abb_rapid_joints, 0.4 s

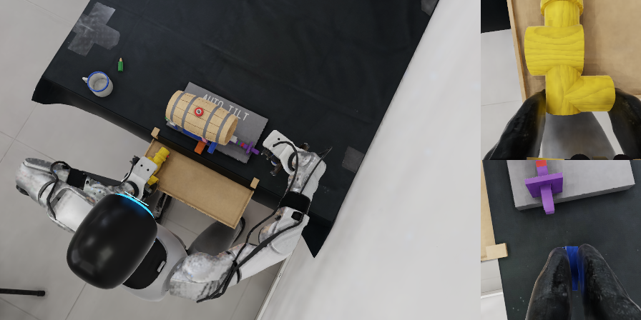R joints -66 -48 56 44 18 8 69, 351 -147 57, 8 50 -86, 99 -14 1, 9. L joints -9 58 -67 -34 -76 9 64, 135 130 -23, 46 -3 -89, -9 -100 -2, 47. Camera 101 -177 1220, 16 9 -98, 49 -87 0
T_ROB_R: MoveAbsJ [-66.1,-48.2,56.1,43.6,17.7,8.0,69.5], vmax, fine, tool0;
T_ROB_R: g_MoveTo 8.6;
T_ROB_L: MoveAbsJ [-8.8,58.0,-67.4,-34.3,-75.7,9.0,63.7], vmax, fine, tool0;
T_ROB_L: g_MoveTo 47.2;

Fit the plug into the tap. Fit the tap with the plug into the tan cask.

T_ROB_R: MoveAbsJ [-68.9,-53.2,55.1,35.5,19.0,15.1,72.7], vmax, fine, tool0;
T_ROB_R: g_MoveTo 0.0;
T_ROB_L: MoveAbsJ [-10.2,63.8,-65.1,-46.0,-81.6,10.7,70.1], vmax, fine, tool0;
T_ROB_L: g_MoveTo 1.2;
